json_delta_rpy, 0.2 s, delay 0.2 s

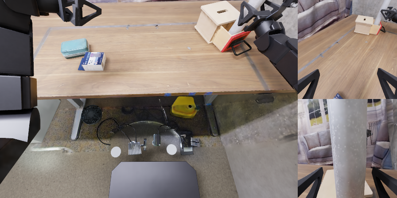R 777 -370 197, 92 23 32, 25 -97 -4, 85. L 664 206 253, 59 -72 -37, -77 -64 0, 99. Base. Camera 218 28 454, 50 0 -87, 0 -100 -1

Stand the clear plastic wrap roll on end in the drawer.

{"right": {"position": {"x": -22.5, "y": -3.1, "z": 27.9}, "rotation": {"roll": 0.0, "pitch": -0.6, "yaw": 0.5}, "grip": 0.95}}
